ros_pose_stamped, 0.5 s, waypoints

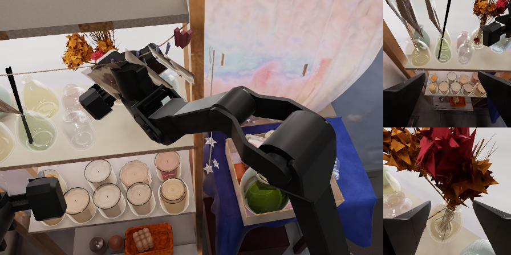R 483 111 133, 89 39 -25, 45 -85 28, 67. L 225 270 149, 86 4 -51, 6 -100 1, 86. Camera -51 -2 649, 57 -5 -82, -12 -99 -2
right_pose: {position: {x: 0.4828, y: 0.1109, z: 0.1334}, orientation: {x: -0.742, y: -0.272, z: -0.612, w: 0.037}}
right_gripper: {position: 0.0673}
left_pose: {position: {x: 0.2248, y: 0.2699, z: 0.1490}, orientation: {x: -0.869, y: -0.027, z: -0.494, w: 0.010}}
left_gripper: {position: 0.0858}

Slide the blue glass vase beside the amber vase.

right_pose: {position: {x: 0.3236, y: 0.0673, z: 0.1367}, orientation: {x: -0.811, y: -0.273, z: -0.508, w: 0.099}}
right_gripper: {position: 0.0674}
left_pose: {position: {x: 0.2248, y: 0.2700, z: 0.1489}, orientation: {x: -0.869, y: -0.027, z: -0.494, w: 0.010}}
